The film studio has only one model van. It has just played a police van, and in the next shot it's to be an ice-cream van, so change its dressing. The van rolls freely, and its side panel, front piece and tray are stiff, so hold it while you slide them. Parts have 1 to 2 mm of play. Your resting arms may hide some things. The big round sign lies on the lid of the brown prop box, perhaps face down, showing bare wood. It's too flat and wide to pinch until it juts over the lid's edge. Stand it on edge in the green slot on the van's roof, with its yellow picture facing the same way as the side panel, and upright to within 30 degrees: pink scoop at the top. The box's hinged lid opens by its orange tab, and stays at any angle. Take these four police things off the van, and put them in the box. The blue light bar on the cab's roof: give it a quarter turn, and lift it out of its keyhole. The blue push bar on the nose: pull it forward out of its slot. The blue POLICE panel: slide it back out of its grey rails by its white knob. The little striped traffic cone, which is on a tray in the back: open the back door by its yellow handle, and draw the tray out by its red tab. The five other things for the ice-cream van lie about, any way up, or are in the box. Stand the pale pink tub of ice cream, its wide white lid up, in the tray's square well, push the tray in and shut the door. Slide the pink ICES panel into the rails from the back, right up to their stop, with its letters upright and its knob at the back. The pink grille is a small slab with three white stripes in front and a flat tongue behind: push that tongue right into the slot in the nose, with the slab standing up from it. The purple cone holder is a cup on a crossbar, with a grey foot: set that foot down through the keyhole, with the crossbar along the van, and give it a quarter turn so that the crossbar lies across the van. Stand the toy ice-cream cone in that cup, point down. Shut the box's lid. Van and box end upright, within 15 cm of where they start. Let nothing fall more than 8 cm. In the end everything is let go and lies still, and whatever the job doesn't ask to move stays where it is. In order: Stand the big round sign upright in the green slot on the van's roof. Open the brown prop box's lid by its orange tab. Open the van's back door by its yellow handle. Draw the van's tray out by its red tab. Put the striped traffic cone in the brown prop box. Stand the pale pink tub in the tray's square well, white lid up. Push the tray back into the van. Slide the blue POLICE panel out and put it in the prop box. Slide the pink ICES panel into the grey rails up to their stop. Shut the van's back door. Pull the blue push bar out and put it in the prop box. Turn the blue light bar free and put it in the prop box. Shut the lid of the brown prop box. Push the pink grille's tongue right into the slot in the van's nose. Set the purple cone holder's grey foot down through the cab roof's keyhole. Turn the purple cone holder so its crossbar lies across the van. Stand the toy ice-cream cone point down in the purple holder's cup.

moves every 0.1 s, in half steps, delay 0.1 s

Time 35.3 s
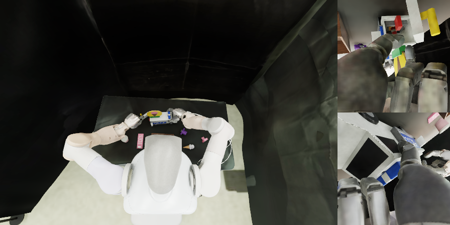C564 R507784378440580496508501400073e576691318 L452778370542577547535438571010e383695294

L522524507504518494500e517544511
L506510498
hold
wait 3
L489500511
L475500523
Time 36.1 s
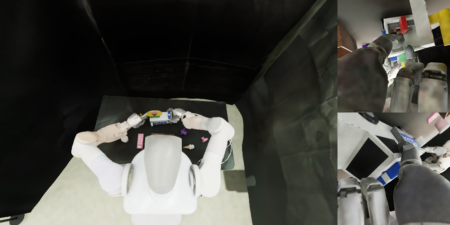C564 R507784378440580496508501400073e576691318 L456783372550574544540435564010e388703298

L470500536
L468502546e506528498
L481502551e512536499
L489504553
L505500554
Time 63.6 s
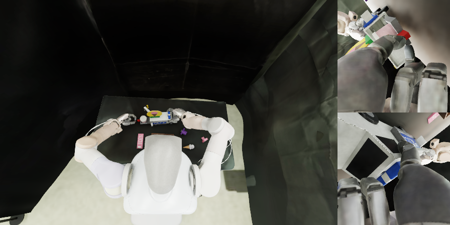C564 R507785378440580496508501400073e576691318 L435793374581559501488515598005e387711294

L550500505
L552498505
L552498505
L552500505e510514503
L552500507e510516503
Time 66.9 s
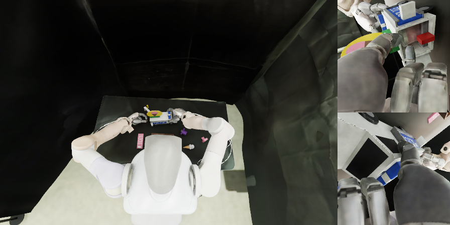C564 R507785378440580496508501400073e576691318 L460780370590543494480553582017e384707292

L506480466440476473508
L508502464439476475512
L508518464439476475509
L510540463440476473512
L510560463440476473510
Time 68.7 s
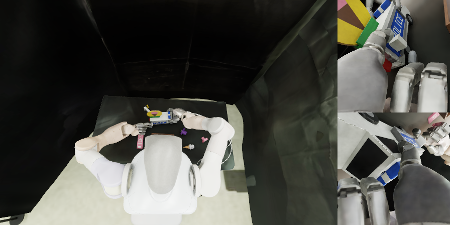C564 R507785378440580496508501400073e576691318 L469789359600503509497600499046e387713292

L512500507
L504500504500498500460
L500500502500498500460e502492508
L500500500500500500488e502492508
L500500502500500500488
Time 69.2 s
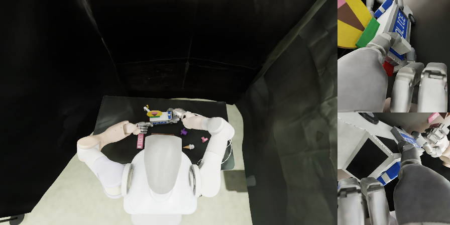C564 R507784378440580496508501400073e576691318 L471789360600503510498600499022e388713295

L500500500500500500488
hold
hold
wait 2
L486500499
L470500498
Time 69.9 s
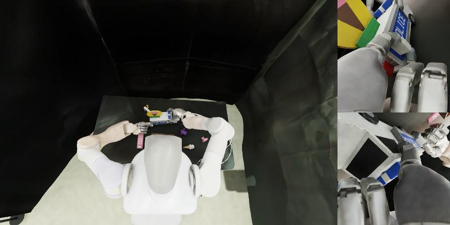C564 R507784378440580496508501400073e576691318 L470789360600503509498600499022e388712295

L456500496
L448500497
L448500495
L448500495
L448500495
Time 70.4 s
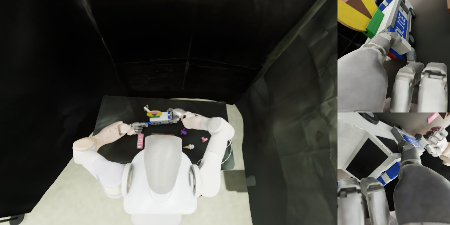C564 R507785378440580496508501400073e576691318 L458789359600503509498600499022e385710291

L448500495e490482495
L448500495e492482494
L448500497
L448500495
L448500493
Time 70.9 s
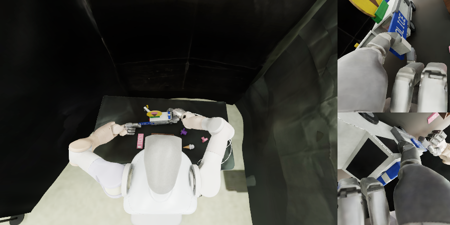C564 R507785378440580496508501400073e576691318 L444789358600502509498600499022e382707288

L460500494
L472500497
L486500499
L496500498
hold
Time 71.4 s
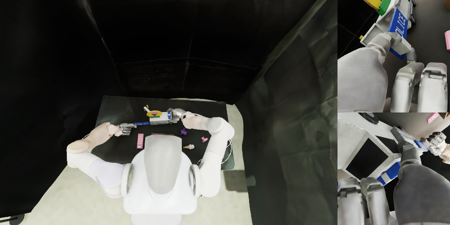C564 R507785378440580496508501400073e576691318 L436789357599503510497600499022e380706286

hold
L515486475510510499490
L529472450522520501490
L539460436530526502490
L548452423534532502490
L550450421538532502490
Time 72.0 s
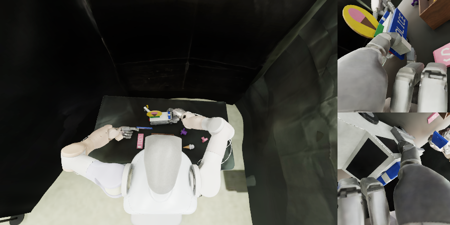C564 R507785378440580496508501400073e576691318 L442784347600503496498599514022e377703281

L552450423542530504490
L559466439552524507490
L566480452563516511490
L564490463565512513490
L557498475565510513490
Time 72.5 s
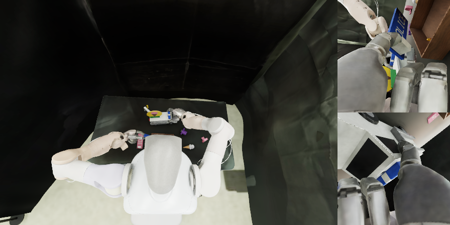C564 R507785378440580496508501400073e576691318 L460773328595521475500577564022e373698272

L551506481565510513490
L545510484565510513490
L541514484563510515490
L539516486563510515490
L532512490551508511490
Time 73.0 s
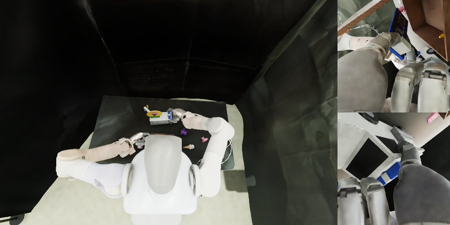C564 R507785378440580496508501400073e576691318 L473775324588547489500523597022e374702275

L522508491534506508490
L510504495516502505490
hold
hold
hold
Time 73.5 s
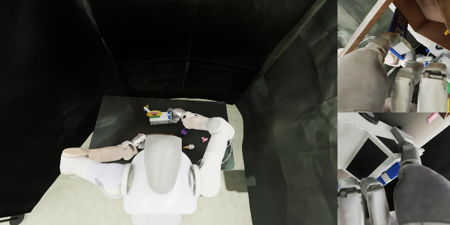C564 R507785378440580496508501400073e576691318 L476777323585553496503502600022e376705278

L500512500
L500524500502500498490
L500534498
L500542498
L500542498
L500542498500500498490
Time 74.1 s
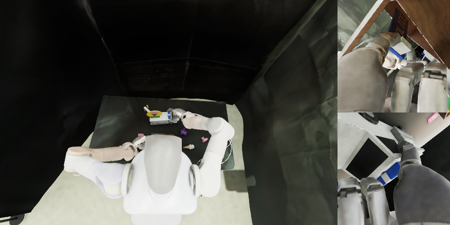C564 R507785378440580496508501400073e576691318 L476785323585552497503501600022e379710280

L500532498
L502522498
L502512500
Le500508492
Le497506490
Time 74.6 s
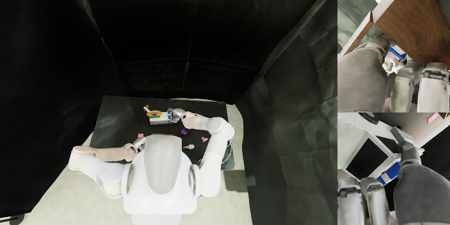C564 R507785378440580496508501400073e576691318 L476791322586552497503501600022e381714282

hold
hold
hold
L498500502500500498538
L498500502500500498538
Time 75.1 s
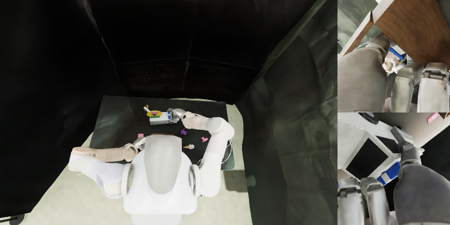C564 R507785378440580496508501400073e576691318 L476791322586551497503501600027e381715281

L500500500500500500523
hold
hold
hold
hold
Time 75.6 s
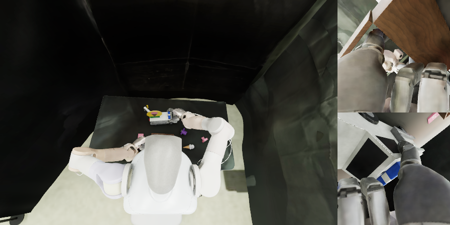C564 R507785378440580496508501400073e576691318 L476791323586551497503501600054e381715281

hold
hold
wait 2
L484490499
L466480500
L450468507486494495500
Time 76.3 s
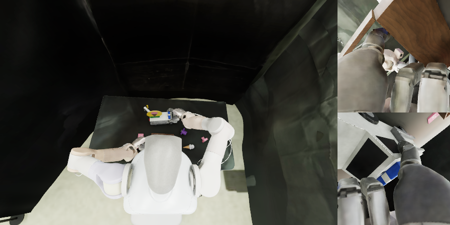C564 R507785378440580496508501400073e576691318 L474790322586551497503501600054e379713279

L443460511471488488500
L453464513457482478500
L467470514442478471500
L475470513440478469500
L475470515440478471500
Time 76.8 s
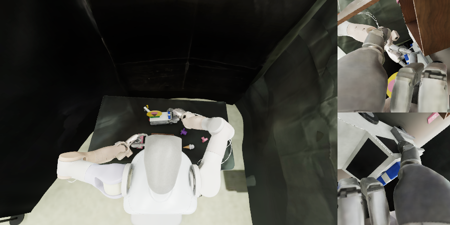C564 R507785378440580496508501400073e576691318 L463782325594534494493535593054e374705272

L475472513438478471500
L475472513438478471500
L475476511440476469500
L474478507442476467500
L476486497444474463500
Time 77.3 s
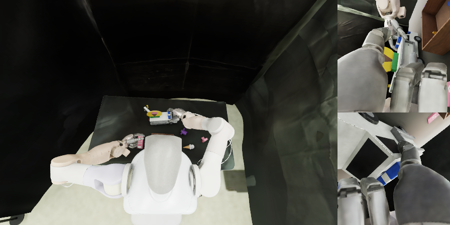C564 R507785378440580496508501400073e576691318 L455774328600500507496587549054e372698266

L478492491446472461500
L479502481450470459500
L479506477454468456500
L478514469456466456496
L480522463458464454500
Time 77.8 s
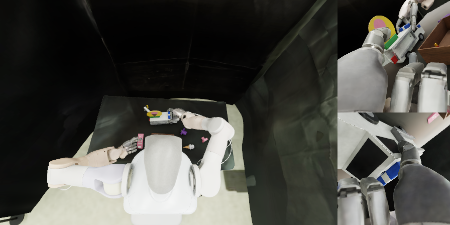C564 R507785378440580496508501400073e576691318 L449773324586472542528596506054e371697263

L484524463458464454500
L486526465458464454500
L490526468456466454500
L495528472456468454500
L499528478454468454500
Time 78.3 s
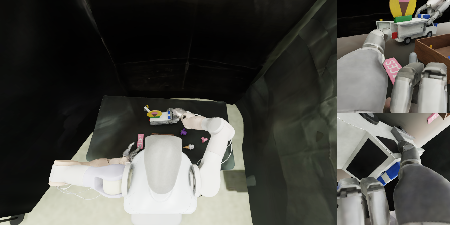C564 R507785378440580496508501400073e576691318 L445779316549468581569572487053e372701263

L503528482452470455500
L505528486454472454500
L507528488452472455500
L507528490451474453500
L507528490451474453500
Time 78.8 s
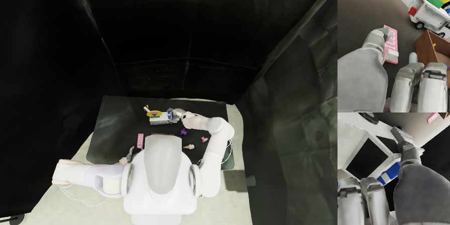C564 R507785378440580496508501400073e576691318 L445787312513498599596527488053e373705264

L506520492462478464500
L504514496475484475500
L504508498487494489500
hold
hold
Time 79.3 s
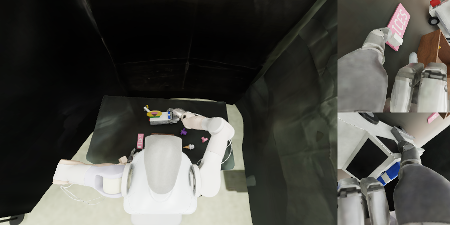C564 R507785378440580496508501400073e576691318 L446792311501522598600501499053e373707264

hold
L503512512502500498500
L503524524
L503528526
L503528526502500498500
L503518516
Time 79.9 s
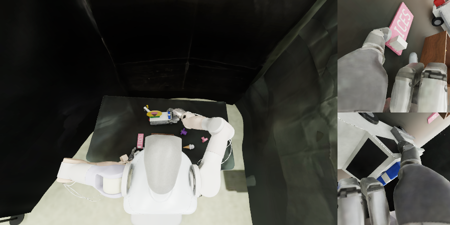C564 R507785378440580496508501400073e576691318 L446797315501521598600500499053e375711266

L502510508
L500506504500500500460
L500502500500500500460
L500500500500500500485
L500500500500500500488
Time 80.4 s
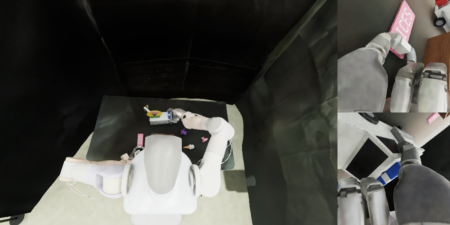C564 R507785378440580496508501400073e576691318 L446799317501520598600500499021e376713268

L500500500500500500488
L500500500500500500488
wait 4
L500482500
L500464500
L500460500
L500460500
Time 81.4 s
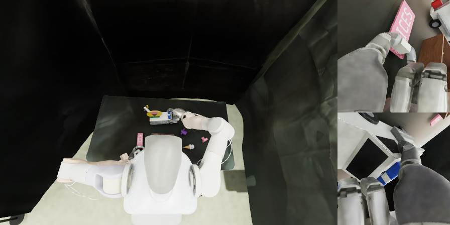C564 R507785378440580496508501400073e576691318 L447794317501521598600499499021e374710266

L498478502
L498494502
hold
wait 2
L498490498515510511490
L496480494531518522490
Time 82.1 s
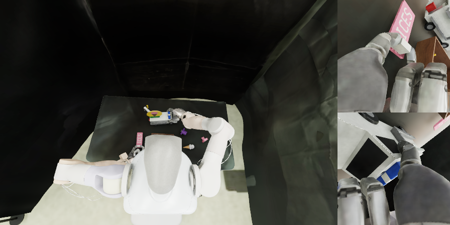C564 R507785378440580496508501400073e576691318 L446790317501520598600500499021e373706265

L492474492542524534490
L491468490550530539490
L490466493550532539490
L490468493550532541490
L484470507546534546490
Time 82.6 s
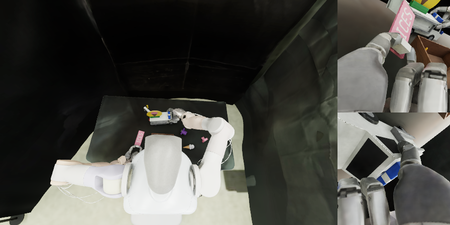C564 R507785378440580496508501400073e576691318 L445781314530480593589540479021e372702263

L479474519541534548490
L467492558514528545490
L459508594486520545490
L465512602497526550490
L475518601511534552490
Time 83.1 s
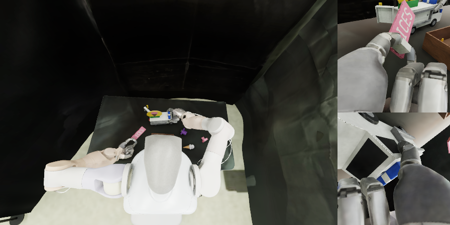C564 R507785378440580496508501400073e576691318 L437780328565488575553577466021e371694261

L490516585523540549490
L500510568532544544490
L501510562536546542490
L503510558538546542490
L504506544530536530490
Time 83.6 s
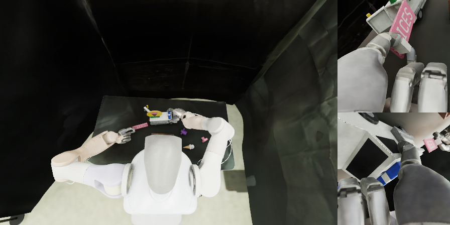C564 R507785378440580496508501400073e576691318 L434785349590509542499598480021e373699270

L504504532519526521490
L501502516509512512490
hold
hold
hold
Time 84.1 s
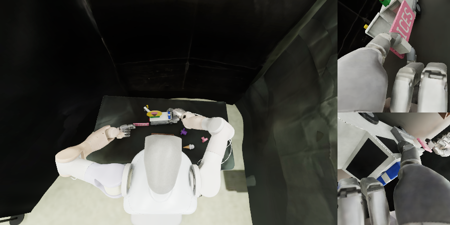C564 R507785378440580496508501400073e576691318 L435785355594517530484598494021e375701275

L508500504
L514500507502502500490
L517500509
L515500509
L509500510
L503500512
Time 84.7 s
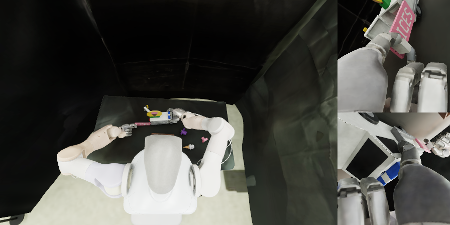C564 R507785378440580496508501400073e576691318 L438786356594517529484599495021e375702277

L506500508
L514500503
L510494501500500496490
L504488502
L504498502502500494490
